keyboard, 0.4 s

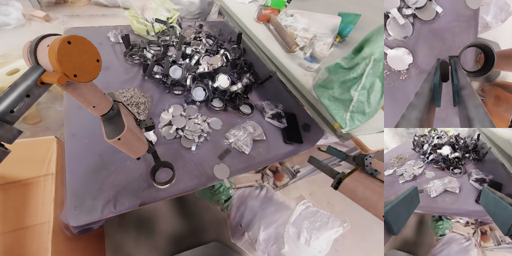R 406 389 192, -42 45 79, 89 4 45, 73. L -61 443 215, 42 91 -1, 43 -22 -88, 9. Camera 575, 11 83 54, 99 -13 0

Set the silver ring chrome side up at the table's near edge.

R> a95 f7 s4 k5 q12 x6 L> a1 r5 s12 k13 q14 l15 x9
